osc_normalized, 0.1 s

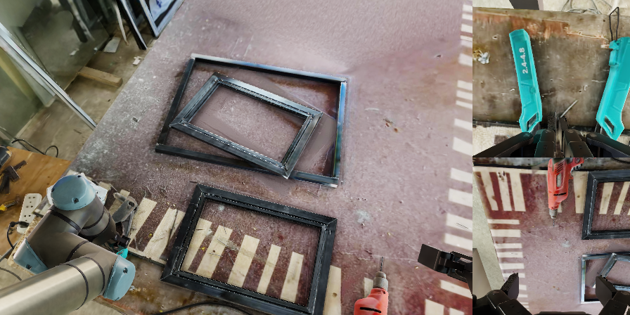R 379 -319 428, 48 1 -88, -2 100 0, 87. L 317 367 14, 0 0 -100, -6 100 0, 7. Camera 87 -64 1011, 51 19 -84, 34 -94 0

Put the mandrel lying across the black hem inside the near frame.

[0.000, 0.000, 0.000, 0.000, 0.000, 0.000, -0.99, 0.000, 0.000, 0.000, 0.000, 0.000, 0.000, 0.85]
